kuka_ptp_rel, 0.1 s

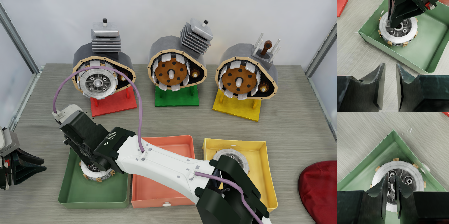R joints 60 140 124 -26 7 7, 326 238 86, 46 58 -67, 77 -64 -2, 9. L joints 38 86 56 -70 64 102, 262 337 132, 49 -75 -44, -84 -55 -1, 17. Camera 4 0 709, 60 1 -80, 2 -100 0

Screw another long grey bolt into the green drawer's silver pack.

R: PTP_REL {A1 0.05, A2 -0.11, A3 -0.77, A4 0.80, A5 0.05, A6 -0.02}
R: GRIP(0.0)
L: GRIP(17.9)
